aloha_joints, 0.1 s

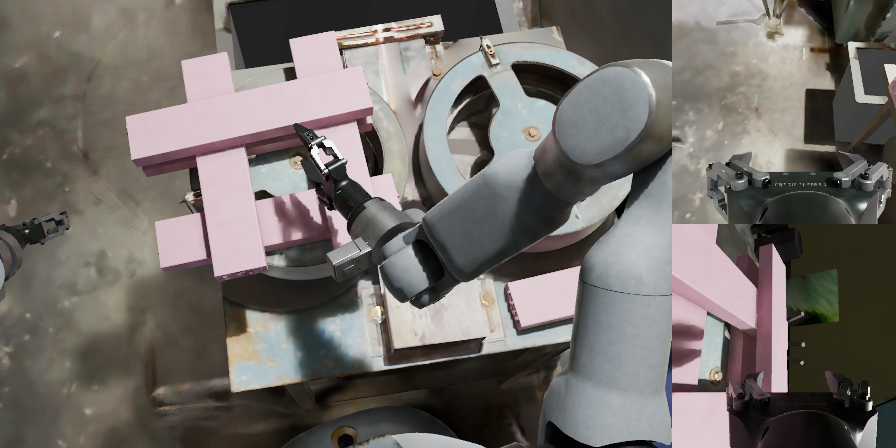R joints -127 -71 56 126 72 -25 62, 542 -67 280, 90 27 -34, 35 -2 93, 75. L joints -49 -27 115 -91 -118 25 -13, 610 374 170, 56 -10 -82, -12 -99 4, 101. Camera 98 28 1255, 30 -10 -95, -33 -94 0
[-0.863, -0.469, 2.004, -1.588, -2.051, 0.444, -0.221, 0.99, -2.211, -1.245, 0.985, 2.202, 1.255, -0.445, 1.091, 0.74]

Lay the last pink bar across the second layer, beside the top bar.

[-0.863, -0.469, 2.004, -1.588, -2.051, 0.444, -0.221, 1.00, -2.131, -1.175, 0.899, 2.269, 1.198, -0.390, 1.008, 0.75]
